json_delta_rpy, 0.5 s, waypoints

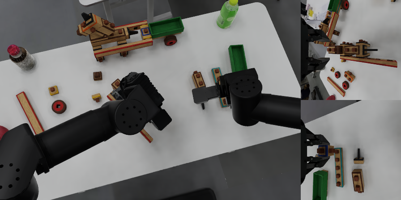R 441 -303 81, 0 -23 -97, 100 -10 2, 31. L 535 59 203, 43 24 -87, -49 87 0, 49. Camera 239 46 1045, 27 -7 -96, -25 -97 0

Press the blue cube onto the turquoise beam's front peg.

{"right": {"position": {"x": 7.5, "y": 4.5, "z": -12.0}, "rotation": {"roll": -1.2, "pitch": 1.4, "yaw": 2.1}, "grip": 0.00}, "left": {"position": {"x": 0.0, "y": 0.0, "z": -0.1}, "rotation": {"roll": 0.0, "pitch": -0.1, "yaw": 0.0}}}
